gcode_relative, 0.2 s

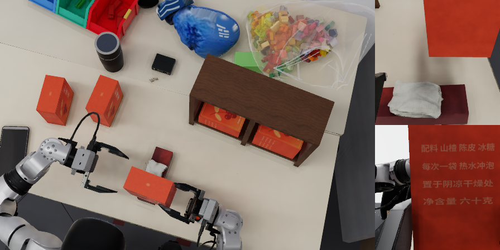R 212 -78 204, 5 94 33, 100 -7 4, 49. L 232 55 164, 1 -96 -29, -100 1 -9, 81. Camera 42 -174 1392, 28 8 -96, 30 -95 0

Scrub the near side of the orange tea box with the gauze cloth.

T1 G91 G1 X4.8 Y-7.1 Z4.3 A5.0 B0.9 C-1.4 S6.6
T2 G91 G1 X12.9 Y-8.9 Z-14.6 A5.0 B0.8 C0.1 S81.5
